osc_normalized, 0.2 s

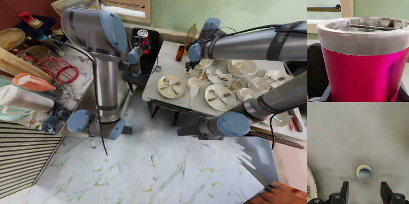R 468 -288 82, -1 -1 -100, 50 -87 1, 49. L 730 111 122, 94 -19 -27, -20 -98 0, 81. Camera -70 3 648, 38 2 -92, 2 -100 -1

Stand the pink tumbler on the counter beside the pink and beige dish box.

[-0.005, -0.005, -0.010, 0.000, 0.000, 0.000, -0.13, 0.012, 0.070, 0.009, 0.003, 0.006, 0.056, -0.52]
